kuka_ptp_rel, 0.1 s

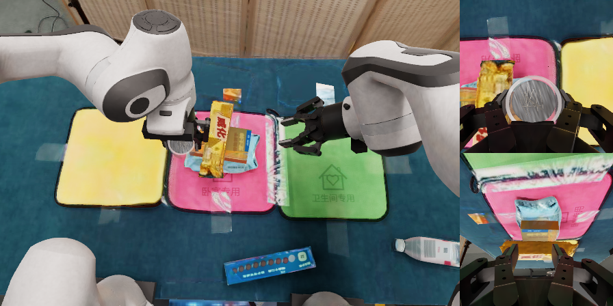R joints 8 -2 -9 -150 64 128 -2, 416 -125 168, 5 71 -70, -100 7 0, 44. L joints 85 31 -101 -146 31 122 92, 368 117 167, -21 -1 -98, -1 100 -1, 59. Camera 100 -9 869, 34 2 -94, 8 -100 1

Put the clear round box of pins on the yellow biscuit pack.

L: PTP_REL {A1 -2.37, A2 -0.85, A3 1.44, A4 1.01, A5 -0.73, A6 0.15, A7 -0.05}
L: GRIP(39.6)
